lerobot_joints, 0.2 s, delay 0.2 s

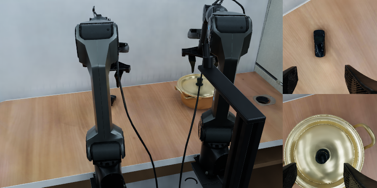R joints -22 91 -69 1 62 -1, 322 -242 145, 21 -3 -98, -26 -96 -2, 65. L joints -10 98 -72 -3 60 21, 354 94 116, 16 -9 -98, -47 -88 0, 66. Camera -640 216 693, 82 -20 -53, -23 -97 1
{"right_j1.pos": -21.8, "right_j2.pos": 90.6, "right_j3.pos": -69.3, "right_j4.pos": 1.1, "right_j5.pos": 62.4, "right_j6.pos": -0.6, "right_grip.pos": 71, "left_j1.pos": -10.1, "left_j2.pos": 97.7, "left_j3.pos": -72.2, "left_j4.pos": -2.6, "left_j5.pos": 59.5, "left_j6.pos": 20.8, "left_grip.pos": 73}

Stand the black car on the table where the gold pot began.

{"right_j1.pos": -21.5, "right_j2.pos": 88.7, "right_j3.pos": -71.2, "right_j4.pos": 0.4, "right_j5.pos": 66.1, "right_j6.pos": 0.0, "right_grip.pos": 77, "left_j1.pos": -10.1, "left_j2.pos": 97.7, "left_j3.pos": -72.2, "left_j4.pos": -2.8, "left_j5.pos": 59.5, "left_j6.pos": 20.8, "left_grip.pos": 74}
